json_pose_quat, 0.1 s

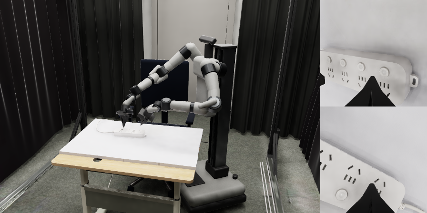R 604 43 68, 25 43 -87, 96 -1 27, 0. L 492 76 78, 31 -43 -85, -75 44 -50, 0. Camera 934 1713 816, -31 -89 -34, -94 33 0
{"right": {"position": [0.604, 0.043, 0.068], "rotation": [0.062, -0.665, -0.701, -0.250], "gripper": 0.000}, "left": {"position": [0.492, 0.076, 0.078], "rotation": [0.038, -0.452, 0.849, -0.273], "gripper": 0.000}}

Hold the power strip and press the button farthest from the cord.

{"right": {"position": [0.605, 0.043, 0.064], "rotation": [0.067, -0.672, -0.691, -0.258]}, "left": {"position": [0.492, 0.073, 0.071], "rotation": [0.037, -0.454, 0.847, -0.275]}}
